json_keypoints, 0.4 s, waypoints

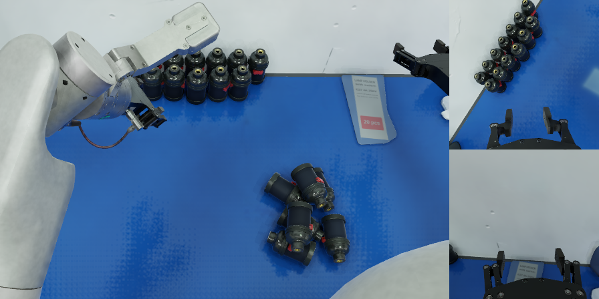R 563 -230 178, 95 13 -28, 14 -99 -1, 71. L 446 230 188, 59 -27 -76, -73 -59 -35, 44. Camera 5 209 718, 55 -13 -83, -8 -99 11
{"right": {"points": [449.2, -246.2, 212.1, 557.0, -185.3, 178.6, 569.4, -275.0, 177.9]}, "left": {"points": [374.8, 262.5, 279.0, 422.5, 211.4, 176.4, 468.7, 248.9, 198.9]}}

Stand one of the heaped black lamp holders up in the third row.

{"left": {"points": [370.2, 205.3, 292.6, 393.6, 175.2, 174.6, 449.6, 174.8, 202.4]}}
